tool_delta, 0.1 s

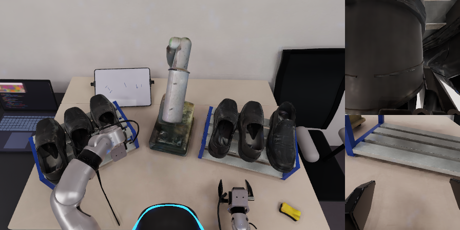R 252 782 279, 9 22 97, 99 -15 -6, 86. L -234 640 411, -45 69 57, -82 -7 -57, 7. Camera 837, 2 79 61, 100 -2 0

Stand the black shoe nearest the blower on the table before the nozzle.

R500500500 L501499460510501506493
